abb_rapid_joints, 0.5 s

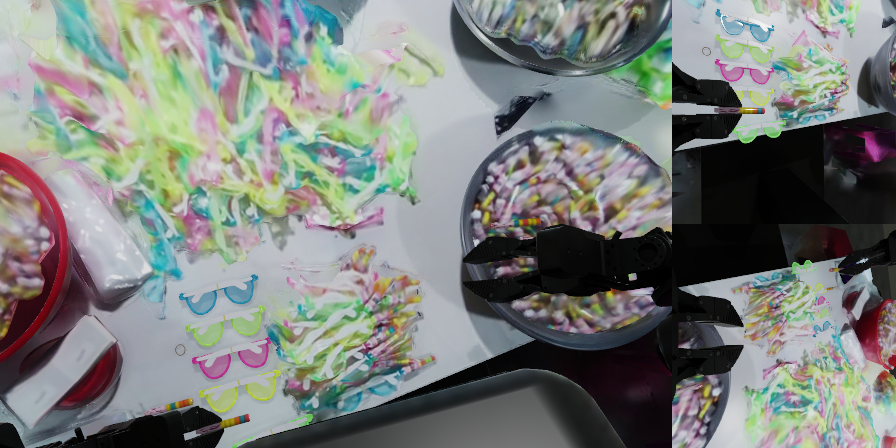R joints 47 -32 -14 -132 12 18 65, 223 -217 151, 18 58 -79, 96 -30 0, 27. L joints 40 88 -21 -136 11 22 -19, 113 195 107, 0 -46 -89, -100 0 0, 9. Camera 152 4 959, 23 -6 -97, -26 -97 0
T_ROB_R: MoveAbsJ [47.3,-31.8,-14.2,-132.0,12.4,17.5,64.9], vmax, fine, tool0;
T_ROB_R: g_MoveTo 27.4;
T_ROB_L: MoveAbsJ [40.0,88.4,-21.4,-136.5,11.2,22.0,-18.5], vmax, fine, tool0;
T_ROB_L: g_MoveTo 9.3;

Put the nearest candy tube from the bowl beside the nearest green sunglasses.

T_ROB_R: MoveAbsJ [50.2,-29.3,-24.6,-126.1,6.8,13.7,65.3], vmax, fine, tool0;
T_ROB_R: g_MoveTo 27.8;
T_ROB_L: MoveAbsJ [43.1,90.8,-23.6,-120.5,10.1,5.4,-16.5], vmax, fine, tool0;
T_ROB_L: g_MoveTo 3.2;
